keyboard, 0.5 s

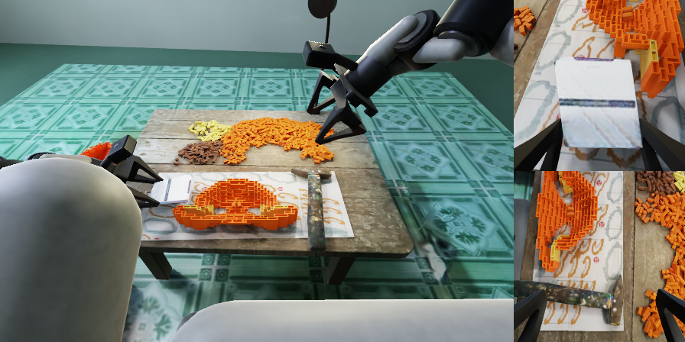R 108 274 393, -59 81 1, -2 -2 100, 89. L -225 423 355, 82 57 8, 10 -1 -99, 61. Base. Camera 459, -1 71 70, 100 1 0

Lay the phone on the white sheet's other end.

R> f1 L> a1 f14 x21
